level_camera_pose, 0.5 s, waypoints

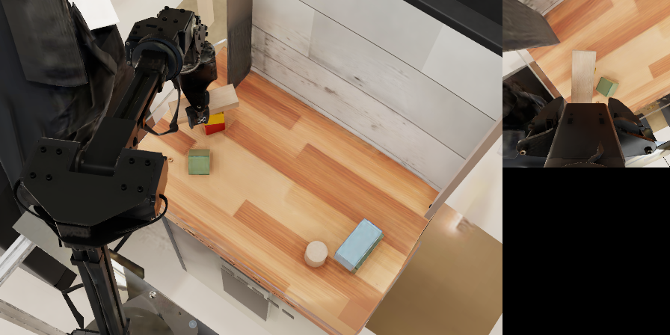R -79 769 397, 0 100 -4, 37 -4 -93, 56. Camera 870, 0 93 37, 100 0 0
R480692349500600496537496407056

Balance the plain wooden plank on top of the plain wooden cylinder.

R480694350500600498534498406056
